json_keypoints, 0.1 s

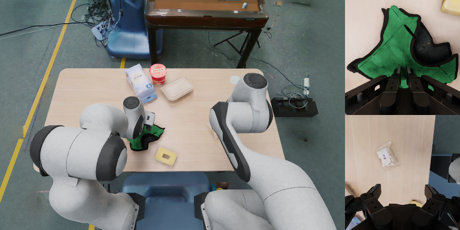R 335 -254 301, 0 -1 -100, -100 -2 0, 85. L 409 162 49, 3 0 -100, -98 20 -3, 10. Camera -1 7 1105, 42 -2 -91, -1 -100 2
{"right": {"points": [335.0, -252.3, 420.5, 387.2, -253.2, 300.4, 282.3, -254.9, 300.6]}, "left": {"points": [405.2, 162.0, 168.7, 394.0, 164.9, 48.3, 423.2, 158.8, 49.1]}}

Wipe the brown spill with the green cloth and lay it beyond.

{"left": {"points": [435.1, 140.4, 153.6, 424.9, 142.9, 33.7, 444.5, 138.6, 33.6]}}
